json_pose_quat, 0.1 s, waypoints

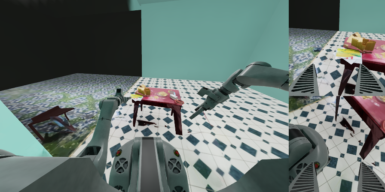R 261 -353 143, 29 31 -91, 73 -68 0, 119. L 518 236 141, 92 1 -39, 1 -100 1, 119. Base. Camera -247 27 559, 89 0 -46, 0 -100 0
{"right": {"position": [0.261, -0.353, 0.143], "rotation": [0.087, -0.895, -0.390, -0.198], "gripper": 0.119}, "left": {"position": [0.518, 0.236, 0.141], "rotation": [0.001, 0.833, 0.008, 0.553], "gripper": 0.119}, "base": [0.000, 0.000, 0.000]}

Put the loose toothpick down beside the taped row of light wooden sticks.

{"right": {"rotation": [0.084, -0.894, -0.392, -0.199]}, "left": {"position": [0.518, 0.235, 0.140], "rotation": [0.001, 0.833, 0.008, 0.552]}, "base": [0.004, -0.003, 0.009]}
